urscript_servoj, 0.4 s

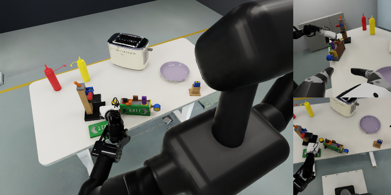R joints 84 -71 -27 63 -19 33 27, 438 -361 223, 17 97 -18, 95 -21 -23, 29, tips -21 116 185, -22 167 203, -34 117 152, -55 123 145, -76 129 139. L joints -21 21 -55 -104 130 -44 34, 431 171 30, 0 -15 -99, 98 -18 3, 15, tips 21 137 171, 23 189 182, 30 145 130, 52 150 125, 74 154 119. Camera -105 274 811, 58 -31 -75, -47 -88 0
servoj([1.4695, -1.2321, -0.4634, 1.0995, -0.3318, 0.5694, 0.4648]) # right
rq_move(176) # right
set_thumb([-0.021, 0.116, 0.185]) # right
set_index([-0.022, 0.167, 0.203]) # right
set_middle([-0.034, 0.117, 0.152]) # right
set_ring([-0.055, 0.123, 0.145]) # right
set_little([-0.076, 0.129, 0.139]) # right
servoj([-0.3684, 0.3582, -0.9681, -1.8065, 2.2685, -0.7621, 0.5960]) # left
rq_move(216) # left
set_thumb([0.021, 0.137, 0.171]) # left
set_index([0.023, 0.189, 0.182]) # left
set_middle([0.030, 0.145, 0.130]) # left
set_ring([0.052, 0.150, 0.125]) # left
set_little([0.074, 0.154, 0.119]) # left

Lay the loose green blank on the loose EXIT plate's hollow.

rq_move(158) # right
servoj([-0.3527, 0.3625, -0.9641, -1.8102, 2.2643, -0.7735, 0.6055]) # left
rq_move(255) # left
set_index([0.023, 0.188, 0.182]) # left
